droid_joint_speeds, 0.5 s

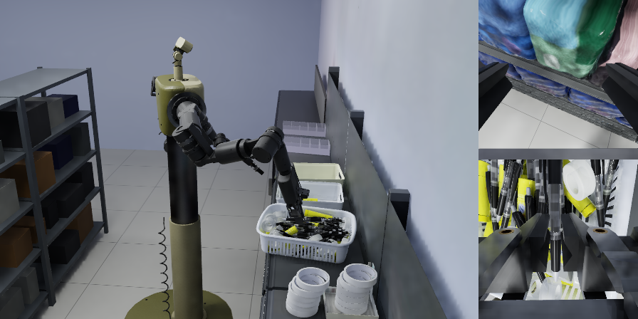R joints 32 -9 2 -50 87 107 -14, 307 -832 129, 35 18 -92, -47 -81 -34, 10. L joints -81 -90 104 -99 18 45 -21, 596 413 -206, 73 1 -69, 1 -100 0, 78. Torso joints 433. Base. Camera -280 -2134 849, 26 90 -34, 96 -28 0

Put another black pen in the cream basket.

[0.02, 0.00, -0.14, -0.49, 0.13, -0.07, 0.47, 1.00, 0.00, 0.00, 0.00, 0.00, 0.00, 0.00, 0.00, 0.00, 0.000, 0.000, 0.000, 0.000]
